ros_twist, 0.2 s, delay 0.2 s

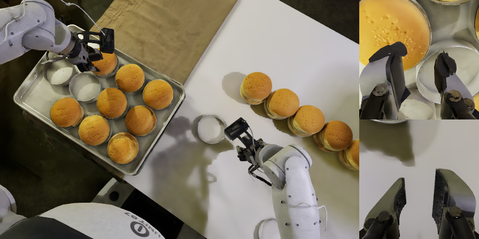R 436 -137 28, 14 37 -92, 94 -35 1, 26. L 387 418 121, 16 -21 -96, -78 -63 1, 25. Camera 238 -7 904, 18 11 -98, 54 -84 0

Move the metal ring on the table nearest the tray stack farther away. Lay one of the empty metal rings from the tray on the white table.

right_twist: {linear: {x: 0.046, y: 0.090, z: -0.001}, angular: {x: 0.00, y: 0.00, z: 0.00}}
right_gripper: {position: 0.026}
left_twist: {linear: {x: -0.026, y: 0.139, z: -0.004}, angular: {x: -0.05, y: -0.04, z: -0.19}}
left_gripper: {position: 0.026}
